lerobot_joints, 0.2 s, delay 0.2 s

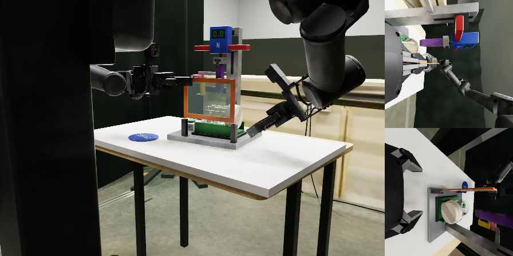R joints -12 -52 45 -72 -12 -28 62, 278 -217 60, -14 78 -61, 98 18 0, 99. L joints 18 28 -25 -99 15 -24 -52, 236 0 199, 16 -99 2, -99 -16 0, 4. Camera -553 -718 276, 73 65 -21, 67 -75 0
{"right_j1.pos": -11.5, "right_j2.pos": -51.7, "right_j3.pos": 45.5, "right_j4.pos": -72.3, "right_j5.pos": -12.1, "right_j6.pos": -28.1, "right_j7.pos": 61.6, "right_grip.pos": 92, "left_j1.pos": 17.8, "left_j2.pos": 28.2, "left_j3.pos": -25.2, "left_j4.pos": -99.1, "left_j5.pos": 14.9, "left_j6.pos": -23.9, "left_j7.pos": -51.7, "left_grip.pos": 3}

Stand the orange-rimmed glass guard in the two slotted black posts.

{"right_j1.pos": -11.5, "right_j2.pos": -51.7, "right_j3.pos": 45.5, "right_j4.pos": -72.3, "right_j5.pos": -12.1, "right_j6.pos": -28.1, "right_j7.pos": 61.6, "right_grip.pos": 92, "left_j1.pos": 17.1, "left_j2.pos": 28.0, "left_j3.pos": -25.3, "left_j4.pos": -97.9, "left_j5.pos": 15.8, "left_j6.pos": -24.1, "left_j7.pos": -52.2, "left_grip.pos": 0}
